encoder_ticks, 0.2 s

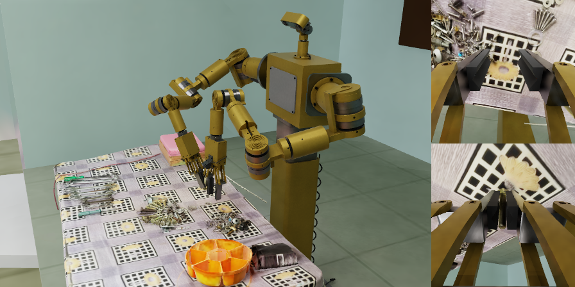R joints -28 87 51 -45 62 98 95, 377 -13 34, -28 35 -90, -78 -63 0, 8. L joints 13 83 -22 -87 -73 110 -104, 396 175 78, 3 0 -100, 25 -97 1, 39. Camera 932 1680 867, -32 -88 -34, -94 34 0
1729,3034,2624,1531,2748,3158,3124,8,2200,2989,1799,1060,1221,3302,868,39

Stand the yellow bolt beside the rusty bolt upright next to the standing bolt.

1730,3037,2622,1537,2745,3157,3120,0,2200,2989,1799,1060,1221,3302,868,38
